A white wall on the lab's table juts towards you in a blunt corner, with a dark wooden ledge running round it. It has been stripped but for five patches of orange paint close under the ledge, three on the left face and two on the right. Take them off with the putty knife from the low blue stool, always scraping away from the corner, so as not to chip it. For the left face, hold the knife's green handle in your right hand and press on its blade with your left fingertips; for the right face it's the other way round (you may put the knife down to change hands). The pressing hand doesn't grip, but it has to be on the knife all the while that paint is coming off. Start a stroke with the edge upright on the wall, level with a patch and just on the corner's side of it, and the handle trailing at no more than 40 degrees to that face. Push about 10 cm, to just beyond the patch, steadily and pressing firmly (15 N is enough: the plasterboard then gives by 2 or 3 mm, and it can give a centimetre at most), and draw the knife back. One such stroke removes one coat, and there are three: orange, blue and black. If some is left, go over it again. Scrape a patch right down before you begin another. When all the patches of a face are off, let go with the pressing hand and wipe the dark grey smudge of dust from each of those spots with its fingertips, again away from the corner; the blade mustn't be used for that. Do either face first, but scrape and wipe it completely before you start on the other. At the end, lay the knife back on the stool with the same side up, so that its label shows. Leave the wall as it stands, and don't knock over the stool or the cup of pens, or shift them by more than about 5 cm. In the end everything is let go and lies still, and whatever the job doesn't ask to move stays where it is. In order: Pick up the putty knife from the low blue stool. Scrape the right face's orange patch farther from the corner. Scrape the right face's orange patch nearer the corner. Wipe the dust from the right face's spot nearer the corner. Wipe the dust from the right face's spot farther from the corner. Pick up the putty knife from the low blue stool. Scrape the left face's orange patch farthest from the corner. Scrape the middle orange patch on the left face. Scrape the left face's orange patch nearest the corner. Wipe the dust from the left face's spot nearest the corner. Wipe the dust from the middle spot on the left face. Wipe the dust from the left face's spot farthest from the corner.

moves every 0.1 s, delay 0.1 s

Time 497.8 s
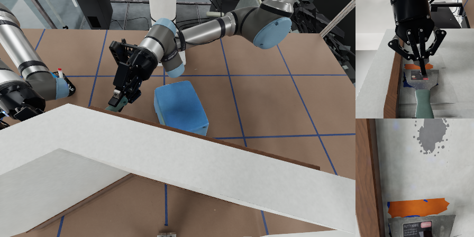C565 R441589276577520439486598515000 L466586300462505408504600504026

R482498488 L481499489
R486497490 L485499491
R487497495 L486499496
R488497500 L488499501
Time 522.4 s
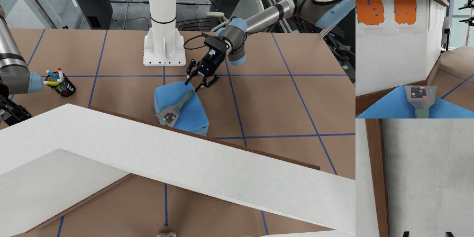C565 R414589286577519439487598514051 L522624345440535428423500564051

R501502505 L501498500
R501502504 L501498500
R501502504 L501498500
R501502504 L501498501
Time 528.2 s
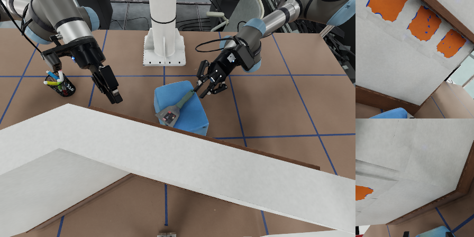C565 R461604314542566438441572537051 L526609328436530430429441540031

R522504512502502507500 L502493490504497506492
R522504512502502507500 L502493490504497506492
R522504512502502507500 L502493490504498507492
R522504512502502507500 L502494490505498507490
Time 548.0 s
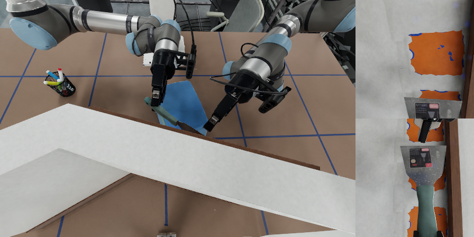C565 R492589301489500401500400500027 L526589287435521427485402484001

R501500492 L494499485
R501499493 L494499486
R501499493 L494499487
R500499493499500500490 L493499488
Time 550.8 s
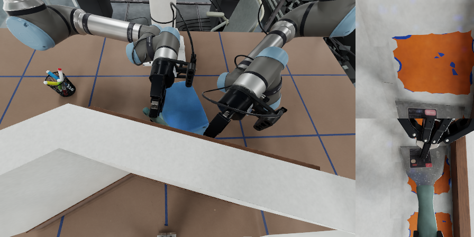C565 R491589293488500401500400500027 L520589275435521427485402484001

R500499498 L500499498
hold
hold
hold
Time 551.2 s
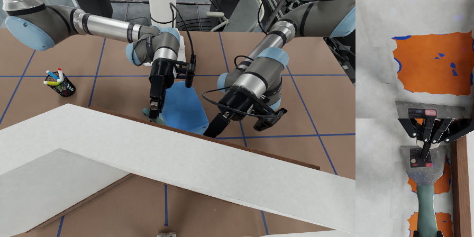C565 R491589293489500401500400500027 L520589274435521427486402484001

hold
R503496498 L503497497
R506494496 L505494495
R512494495 L511494494
R516495494 L516495493
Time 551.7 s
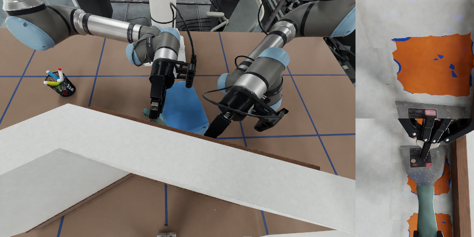C565 R491589293489500401500400500027 L520589274435521427485402484001

R520496494 L520497493
R517498495 L517498495
R519499495 L518499495
R519499495 L519499495
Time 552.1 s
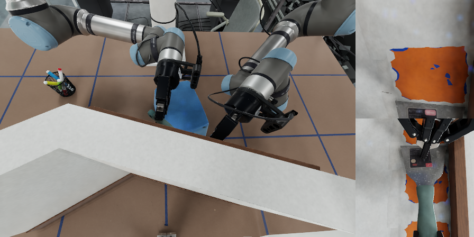C565 R495588291489500401500400500027 L524588272435521427486402484001

R521499495 L521499494
R517499496 L517499495
R518499496 L518499495
R519499495 L519500495
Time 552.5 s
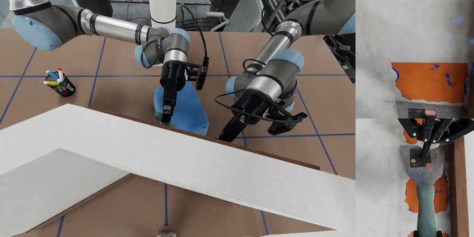C565 R500588290489500401500400500027 L528588271435521427485402484001

R522499495 L521500494
R518499496 L517500495
R519499496 L518500495
R520499495 L519500495
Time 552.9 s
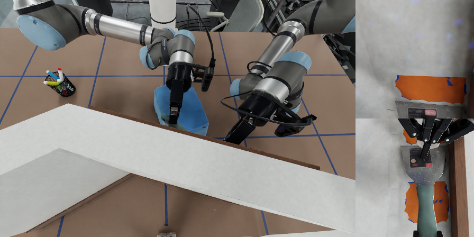C565 R504588289488500401500400500027 L533588270435521427486402484001

R522499495 L521500495
R518499496 L517500496
R518499496 L518500495
R519499495 L519500495
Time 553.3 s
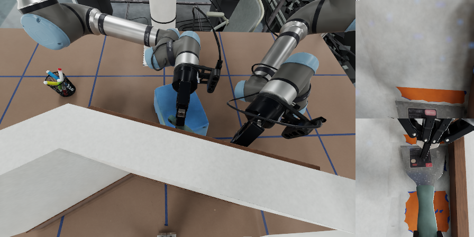C565 R509588288488500401500400500027 L537588269435521427486402484001

R521499495 L521500495
R518499496 L517500496
R515499500 L515500500
R512499504 L512500505
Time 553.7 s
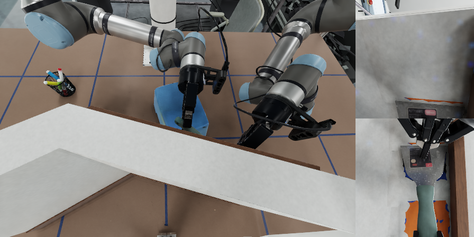C565 R513588286489500401500400500027 L542588268435521427486402484001

R503499507 L503500507
R495499509 L494499508
R488501510 L487499508
R481501510 L481501509
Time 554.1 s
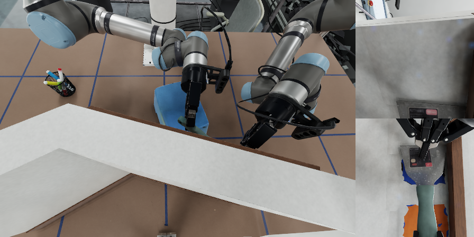C565 R514587287488500401500400500027 L543588269435521427486402484001

R478502510 L478501509
R477502509 L476501509
R476502509 L475500508
R476502509 L474500508
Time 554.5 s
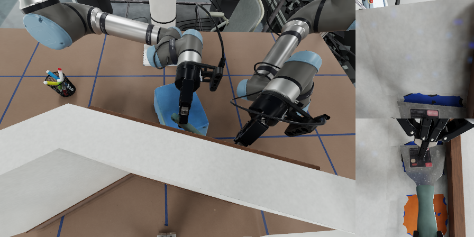C565 R510587289488500401500400500027 L539588270436521427486402484001

R480502508 L478500507
R480502508 L478500507
R480502507 L477500506
R478502507 L476500506
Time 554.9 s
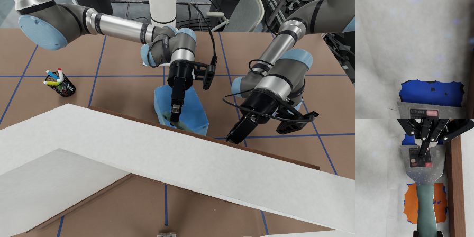C565 R505587290488500401500400500027 L534588272436521427486402484001

R477501507 L474500506
R476501507 L474500506
R475501507 L473500506
R475501506 L473500506
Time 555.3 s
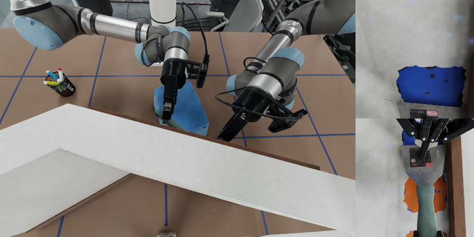C565 R499587292489500401500400500027 L528588273436521427486402484001

R475502506 L473500506
R479501505 L477500505
R486501502 L484500502
R492501500 L491500499
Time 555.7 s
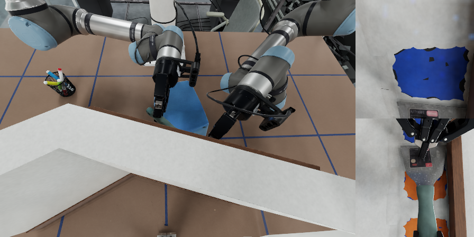C565 R493587293489499401500400501027 L522588274436521427486402484001

R497501497 L496500497
R500501495 L500501495
R507500494 L506501494
R513500494 L512500493
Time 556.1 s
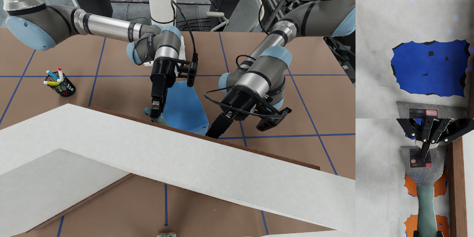C565 R492588292489500401500400500027 L521588274435521427486402484001

R519500494 L518499493
R516500496 L515498495
R518500496 L518499495
R519500495 L519499495
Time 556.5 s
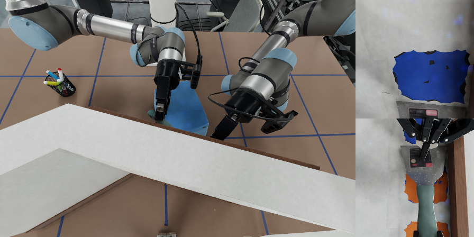C565 R495588291488499401500400500027 L524588272435521427485402484001

R521500495 L521499494
R518500496 L517499495
R519500496 L518499495
R519500495 L519499495
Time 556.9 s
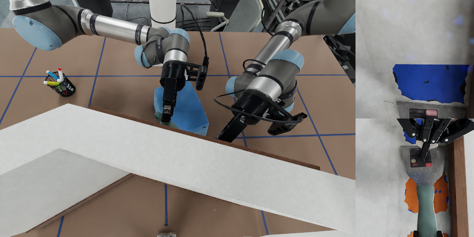C565 R500588290488499401500400501027 L529588271435521427485402484001

R521500495 L521499495
R517500496 L517499496
R519499496 L518499495
R519499495 L519499495
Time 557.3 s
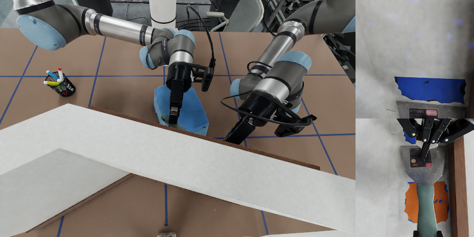C565 R504588289489499401500400501027 L533588270435521427485402484001

R521499495 L521499494
R518500496 L517499495
R519500496 L518499495
R519500495 L519499495
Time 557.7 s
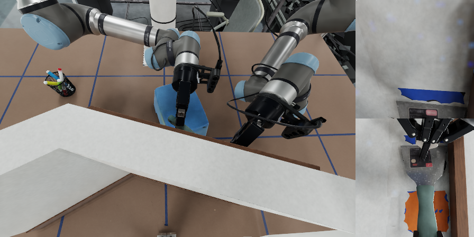C565 R509588288489500401500400500027 L537588269435521427485402484001

R521500495 L521499495
R517500496 L517499496
R515500500 L515499500
R512499505 L512499505
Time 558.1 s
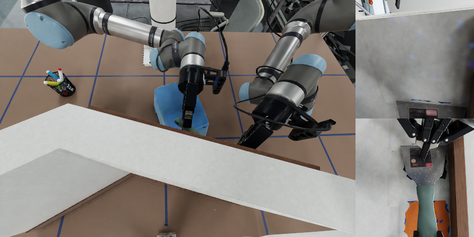C565 R513588286489500401500400500027 L542588268435521427485402484001

R503499507 L503499507
R495500509 L495499509
R488500510 L487500508
R482501510 L481501509
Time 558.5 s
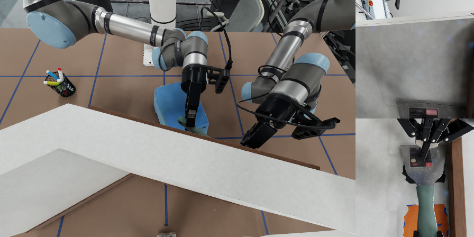C565 R514587287488500401500400500027 L543587269435521427486402484001

R478502510 L477502509
R477502510 L476501509
R476502509 L474500508
R476502509 L474500508
